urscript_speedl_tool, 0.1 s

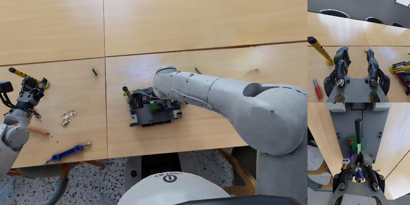R 13 753 170, -16 99 -3, -17 0 99, 0. L -502 660 235, 12 24 96, 97 -23 -7, 52. Camera 909, 0 98 21, 100 0 0

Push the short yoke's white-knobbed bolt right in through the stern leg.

speedl(in_tool([0.007, -0.008, 0.012, 0.00, 0.00, 0.00]), a=5) # right
rq_move(255) # right
speedl(in_tool([0.016, -0.094, 0.020, 0.11, -0.19, 0.16]), a=5) # left
rq_move(145) # left
